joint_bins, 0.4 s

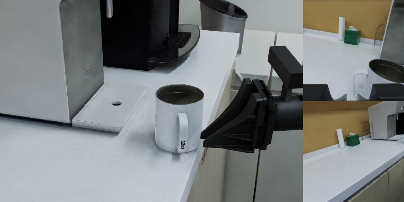R joints -51 126 67 58 -73 -7, 429 -270 46, 93 38 0, 38 -92 10, 19. Camera 342 378 435, 25 -86 -44, -96 -28 0

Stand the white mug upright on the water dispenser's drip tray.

134 131 133 126 133 128 67
